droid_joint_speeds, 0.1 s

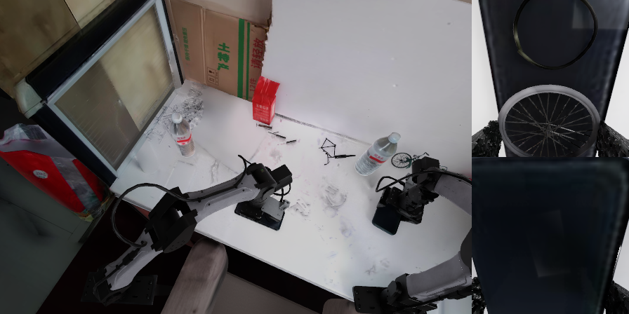R joints -16 102 59 -48 -1 15, 273 -476 21, -4 2 -100, -53 -85 0, 80. L joints -57 142 123 -70 0 53, 264 -3 24, 1 0 -100, -94 35 0, 67. Camera -1 56 871, 48 1 -88, 4 -100 1

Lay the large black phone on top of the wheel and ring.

[-0.01, -0.03, 0.10, -0.15, -0.02, -0.03, 0.20, 0.00, 0.00, 0.00, 0.00, 0.00, 0.00, 0.35]
